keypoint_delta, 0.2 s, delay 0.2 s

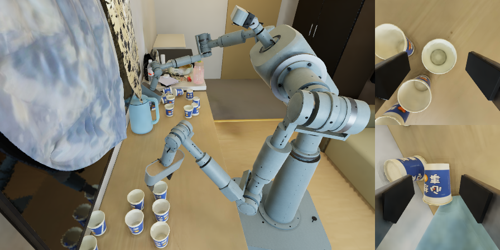R -296 723 1273, -38 91 17, 83 42 -37, 66. L -117 688 581, -23 93 27, 74 -1 67, 83. Camera 813, 0 57 83, 100 0 0

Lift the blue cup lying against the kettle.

R491522504503502497496498501 L500500500497500497504500503
